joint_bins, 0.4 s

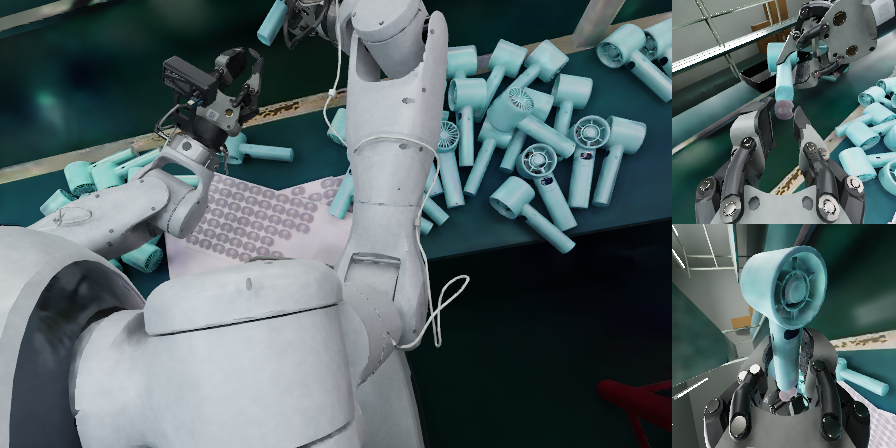R joints -74 -78 107 -99 -16 26 65, 510 -240 236, 71 58 -40, -25 -34 -91, 30. L joints 52 -82 -10 -80 67 35 8, 431 -168 226, 78 -63 3, -61 -76 -22, 18. Camera 12 -343 800, 24 14 -96, -15 -97 -18

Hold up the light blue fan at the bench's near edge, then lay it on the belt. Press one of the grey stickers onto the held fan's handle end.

128 128 128 128 128 128 128 22 125 123 127 136 128 125 130 33
